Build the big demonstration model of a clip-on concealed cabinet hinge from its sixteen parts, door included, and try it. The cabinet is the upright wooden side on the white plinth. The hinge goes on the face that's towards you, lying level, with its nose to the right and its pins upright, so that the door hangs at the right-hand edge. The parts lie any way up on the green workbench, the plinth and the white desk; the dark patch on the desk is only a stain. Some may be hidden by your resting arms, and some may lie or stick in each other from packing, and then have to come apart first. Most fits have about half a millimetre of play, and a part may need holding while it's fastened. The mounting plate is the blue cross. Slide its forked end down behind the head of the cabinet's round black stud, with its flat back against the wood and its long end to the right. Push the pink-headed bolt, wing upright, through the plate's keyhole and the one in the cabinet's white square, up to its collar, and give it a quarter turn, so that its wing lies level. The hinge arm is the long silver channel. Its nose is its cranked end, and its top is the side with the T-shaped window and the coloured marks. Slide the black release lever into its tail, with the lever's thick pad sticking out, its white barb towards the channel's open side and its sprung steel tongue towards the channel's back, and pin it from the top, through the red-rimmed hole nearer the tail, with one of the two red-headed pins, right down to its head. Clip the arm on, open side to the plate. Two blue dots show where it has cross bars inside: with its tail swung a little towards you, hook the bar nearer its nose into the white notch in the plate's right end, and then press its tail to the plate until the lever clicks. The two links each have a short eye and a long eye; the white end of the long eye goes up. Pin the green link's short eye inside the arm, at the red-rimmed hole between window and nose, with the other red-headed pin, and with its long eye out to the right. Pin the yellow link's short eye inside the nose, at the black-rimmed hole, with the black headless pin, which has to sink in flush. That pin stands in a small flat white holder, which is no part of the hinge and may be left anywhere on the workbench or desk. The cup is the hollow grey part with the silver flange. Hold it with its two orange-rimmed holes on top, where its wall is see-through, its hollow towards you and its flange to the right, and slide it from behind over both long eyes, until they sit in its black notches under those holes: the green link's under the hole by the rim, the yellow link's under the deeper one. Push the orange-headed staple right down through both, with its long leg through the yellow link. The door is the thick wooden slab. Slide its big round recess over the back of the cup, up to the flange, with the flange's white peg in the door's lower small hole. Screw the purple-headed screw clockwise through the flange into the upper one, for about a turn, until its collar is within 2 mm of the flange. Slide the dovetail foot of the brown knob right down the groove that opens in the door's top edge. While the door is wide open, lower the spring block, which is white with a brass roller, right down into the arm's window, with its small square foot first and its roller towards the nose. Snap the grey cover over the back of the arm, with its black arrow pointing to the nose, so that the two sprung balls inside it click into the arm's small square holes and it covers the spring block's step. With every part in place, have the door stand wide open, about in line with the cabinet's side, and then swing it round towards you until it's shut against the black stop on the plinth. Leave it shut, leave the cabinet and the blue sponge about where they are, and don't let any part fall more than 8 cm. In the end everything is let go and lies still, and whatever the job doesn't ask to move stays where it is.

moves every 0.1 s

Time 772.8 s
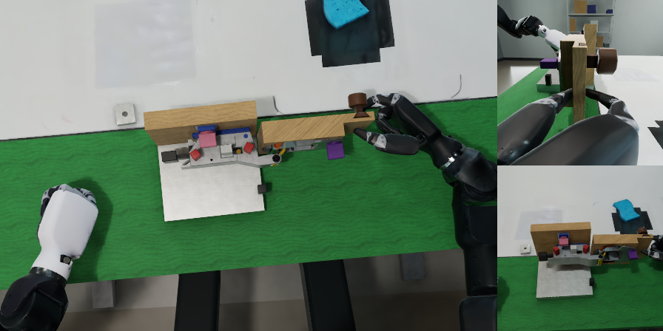C583 R545782303401500489489499599013e594774222 L425794271455585527561506579050e388760184

L496489512490491489490
L496490512491492488490e497486521
L496491512491491487490e497486520
L494492511491491488490
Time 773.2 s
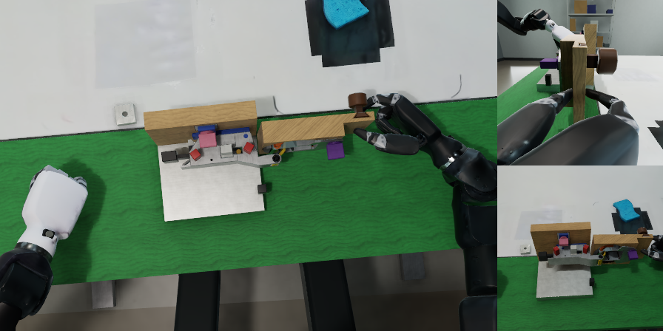C583 R545782303401500489489499599013e594774222 L424791274470595509552508585050e387756191

L495494511491492487490
L495494511492492486490
L494495511492492485490
L495497509492492484490
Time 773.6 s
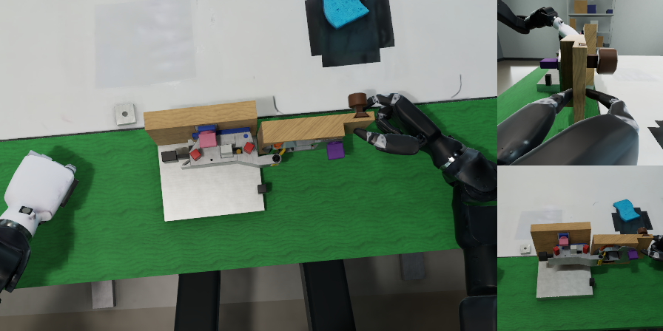C583 R545782303401500489489499599013e594774222 L422790277490599495545509589050e387754195

L495499509493492484490
L496500508494493484490
L497501507495494483490
L498502507496494482490
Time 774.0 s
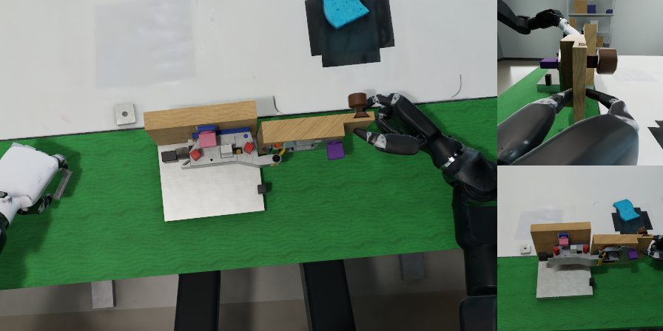C583 R545782303401500489489499599013e594774222 L421790280514598487538507592050e388755197

L498503507496494482490
L498505505496494481490e501501500
L498506504497495481490e501502499
L496508502498496487490
